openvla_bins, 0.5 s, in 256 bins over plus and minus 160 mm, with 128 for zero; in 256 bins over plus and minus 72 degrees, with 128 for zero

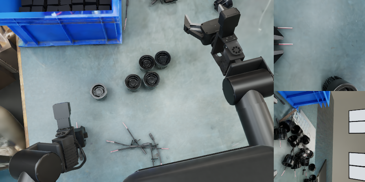R 203 -263 837, -31 -83 46, 95 -31 7, 107. L -213 142 927, -7 -11 99, 98 -17 5, 19. Camera 955, 0 -24 -97

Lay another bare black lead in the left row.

128 128 128 128 128 128 255 146 123 96 124 127 142 48
